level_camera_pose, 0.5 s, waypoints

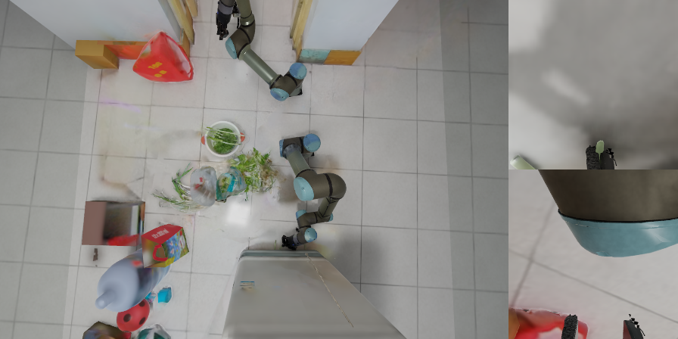R -208 1110 891, -32 94 -12, 37 1 -93, 32. L 208 1425 -437, -41 79 -45, 74 0 -68, 3. Camera 1446, 0 100 7, 100 0 0
R448777473468594488537501407032 L552856141459579455574500432003

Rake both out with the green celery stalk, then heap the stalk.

L548856146446579473545500411000
